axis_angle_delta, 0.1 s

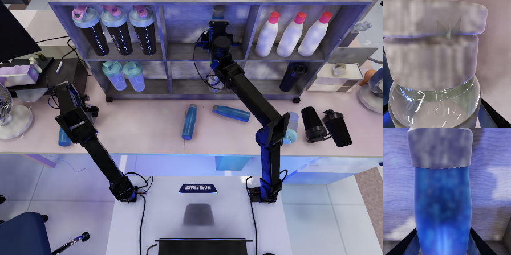R 570 -71 408, 100 -2 -1, -2 -100 0, 52. L 366 586 46, -3 14 -99, 19 -97 -15, 86. Camera -162 25 952, 47 1 -88, 0 -100 -1

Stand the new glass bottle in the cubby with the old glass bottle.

right position: 0.2 0.2 -0.3; rotation: -0.32 -0.02 0.95 0.5; gripper: 1.1
left position: 0.0 0.2 -0.1; rotation: -0.47 -0.88 0.09 0.4; gripper: 8.7
